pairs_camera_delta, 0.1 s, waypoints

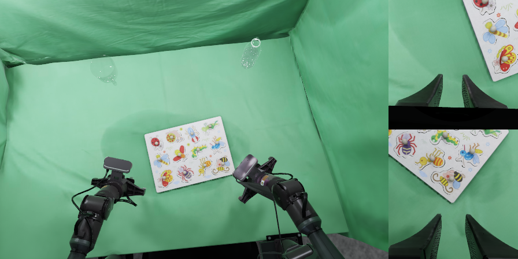R 170 146 910, -29 -5 96, 63 -76 15, 27. L -225 165 919, 6 -9 99, 98 20 -4, 28. Camera 1037, 0 -19 -98

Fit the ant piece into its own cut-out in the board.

done
